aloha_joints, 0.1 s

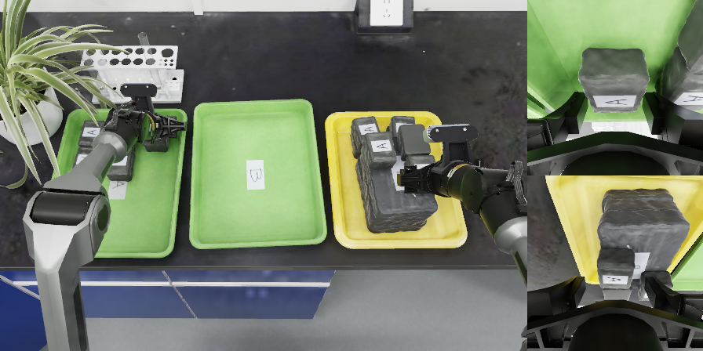R joints 0 88 -57 4 31 -7, 382 -294 161, 57 3 -82, -6 100 -1, 81. L joints -4 134 -97 6 25 -9, 569 273 33, 56 1 -83, -1 100 0, 62. Camera -25 6 896, 48 1 -88, 2 -100 -1
[-0.064, 2.331, -1.693, 0.107, 0.444, -0.159, 0.72, 0.002, 1.530, -0.992, 0.061, 0.544, -0.114, 0.94]

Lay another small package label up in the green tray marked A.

[-0.063, 2.318, -1.698, 0.101, 0.465, -0.156, 0.72, -0.002, 1.582, -0.910, 0.099, 0.418, -0.147, 0.95]
